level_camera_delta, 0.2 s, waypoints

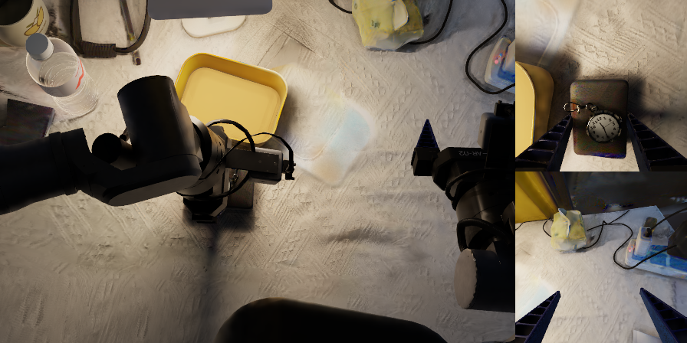R 286 1011 264, -1 56 83, 100 3 -1, 103. L -50 1092 197, 25 97 -2, -7 0 -100, 66. Camera 1120, 0 98 19, 100 0 0

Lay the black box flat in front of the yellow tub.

R470503511497497512500 L500500500500500500489
